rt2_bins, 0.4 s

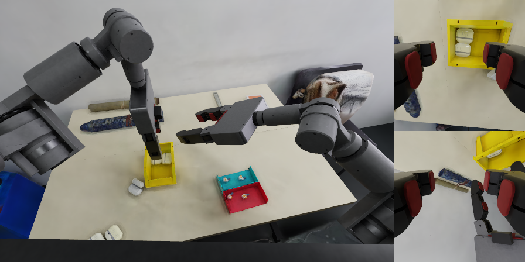R 653 38 919, 45 68 -58, -84 54 -1, 106. L 610 178 872, 10 2 -99, -99 -11 -11, 106. Base. Camera 138 0 1455, 67 2 -74, 2 -100 -1

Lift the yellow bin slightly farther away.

0 128 128 128 128 128 128 0 148 126 101 127 123 130 0 128 128 128
